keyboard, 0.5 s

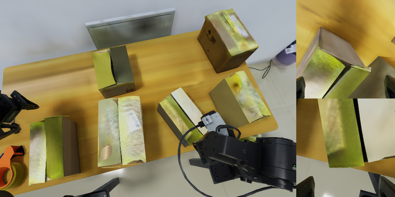R 184 544 49, -23 93 30, 90 8 43, 68. L -396 507 118, 20 97 14, 63 -24 74, 90. Camera 709, 0 94 34, 100 0 0

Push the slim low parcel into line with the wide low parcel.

R> d12 f11 s9 i1 q5 l1 x1 L> a5 f1 s9 k1 q4 l1
